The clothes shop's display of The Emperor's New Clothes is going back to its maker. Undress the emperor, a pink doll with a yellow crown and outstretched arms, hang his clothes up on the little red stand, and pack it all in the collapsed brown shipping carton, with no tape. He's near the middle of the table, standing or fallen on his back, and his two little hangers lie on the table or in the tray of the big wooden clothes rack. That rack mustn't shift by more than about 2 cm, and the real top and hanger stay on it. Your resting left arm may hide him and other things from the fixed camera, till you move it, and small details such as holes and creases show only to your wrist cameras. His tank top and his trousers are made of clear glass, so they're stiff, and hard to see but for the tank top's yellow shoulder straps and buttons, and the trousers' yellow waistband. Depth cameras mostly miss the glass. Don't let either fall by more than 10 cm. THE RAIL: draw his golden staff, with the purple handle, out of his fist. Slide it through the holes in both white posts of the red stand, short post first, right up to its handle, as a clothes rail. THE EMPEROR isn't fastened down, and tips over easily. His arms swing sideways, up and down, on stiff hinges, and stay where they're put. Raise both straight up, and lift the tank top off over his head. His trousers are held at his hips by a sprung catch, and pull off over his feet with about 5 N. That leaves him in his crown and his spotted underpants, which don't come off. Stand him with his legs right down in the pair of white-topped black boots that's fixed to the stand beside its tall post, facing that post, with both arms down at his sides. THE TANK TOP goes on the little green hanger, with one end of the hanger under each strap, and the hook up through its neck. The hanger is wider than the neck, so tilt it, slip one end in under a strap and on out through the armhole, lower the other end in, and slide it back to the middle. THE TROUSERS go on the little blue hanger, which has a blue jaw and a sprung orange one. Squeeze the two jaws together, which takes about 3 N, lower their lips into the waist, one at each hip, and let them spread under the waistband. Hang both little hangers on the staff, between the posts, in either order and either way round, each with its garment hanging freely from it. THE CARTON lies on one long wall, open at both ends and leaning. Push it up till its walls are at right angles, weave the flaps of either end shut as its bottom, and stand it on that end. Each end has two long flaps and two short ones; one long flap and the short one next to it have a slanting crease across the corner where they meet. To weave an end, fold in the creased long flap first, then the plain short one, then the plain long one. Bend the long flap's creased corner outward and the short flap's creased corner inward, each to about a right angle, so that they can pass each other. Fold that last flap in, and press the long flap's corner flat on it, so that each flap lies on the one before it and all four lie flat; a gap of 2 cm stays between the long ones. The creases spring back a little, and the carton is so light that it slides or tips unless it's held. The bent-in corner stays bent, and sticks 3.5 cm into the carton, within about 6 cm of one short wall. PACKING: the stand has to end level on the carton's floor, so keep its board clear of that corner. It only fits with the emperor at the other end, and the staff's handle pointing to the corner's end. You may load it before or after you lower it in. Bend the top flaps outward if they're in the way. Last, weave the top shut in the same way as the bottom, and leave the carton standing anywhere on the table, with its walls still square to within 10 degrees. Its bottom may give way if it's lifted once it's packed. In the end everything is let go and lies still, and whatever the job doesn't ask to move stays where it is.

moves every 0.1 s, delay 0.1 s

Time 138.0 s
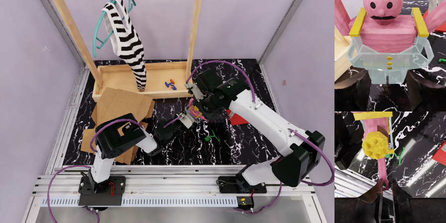C559 R541666345487595528580493560016 L529686363572499569567526430054

R471482529513503513500 L517505476500512502490
R472482529513503513500 L517504476500512502490
R474483525512503512514 L515503479500511501490
R477484522511503512500 L513501482500510500490
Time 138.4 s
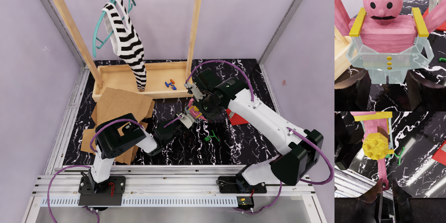C559 R541666346487595528580493560017 L529687363572500569567526430054

R484486512509502510509 L513501482500510500490
R501495490501501503500 L506501490500506500490
R510495479498501500500 L504500493500504500490
R514494473497501499500 L503500494500504500490
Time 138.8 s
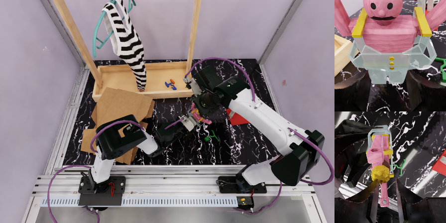C559 R537664350480591535581495558027 L532687359576501565563526426054

R514495474496501498500 L502500495500503500490
R514494474495500497500 L502500496
R512495476494500496500 L502500496
R511494478494500496500 L501500496
